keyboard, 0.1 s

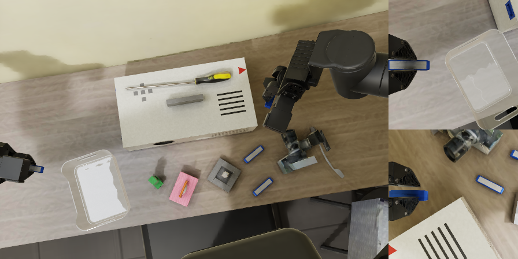R 206 873 232, 0 100 0, -92 0 39, 17. L -417 847 47, 18 98 -3, -17 0 -99, 17. Camera 990, 0 99 17, 100 0 0

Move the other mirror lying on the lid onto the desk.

R> d8 f3 w4 e1 x17 L> a8 f4 s3 q2 x17
